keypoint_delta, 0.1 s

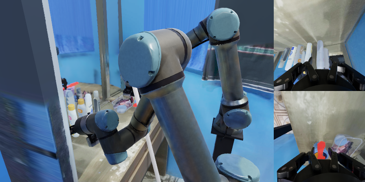R 0 557 1090, 17 91 39, -92 0 38, 57. L -300 522 754, -67 50 55, -64 0 -77, 67. Camera 645, 0 41 91, 100 0 0

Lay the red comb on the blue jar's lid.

R500490500505500498496500501 L500500500500500500500500500
